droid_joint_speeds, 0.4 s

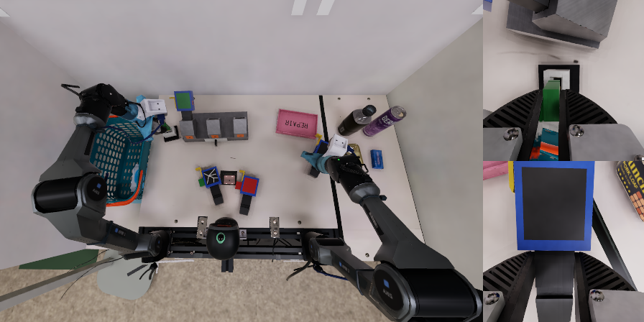R joints -1 83 -42 -15 36 38, 292 -323 50, 32 -15 -94, -44 -90 -1, 36. L joints 6 112 -94 -13 68 88, 432 298 88, 18 -20 -96, -96 -26 -12, 14. Camera 111 -27 698, 28 1 -96, 1 -100 -1

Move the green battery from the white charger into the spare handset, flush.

[0.01, -0.01, 0.00, 0.03, 0.00, -0.04, 1.00, 0.00, -0.02, 0.01, -0.01, -0.01, -0.03, 1.00]
